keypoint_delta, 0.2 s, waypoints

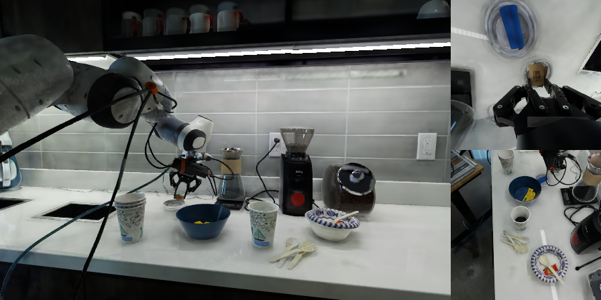R -192 291 952, -33 93 16, -95 -32 -7, 39. Camera 347, 0 10 99, 100 0 0

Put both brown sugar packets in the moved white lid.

R488502502459484503532508509
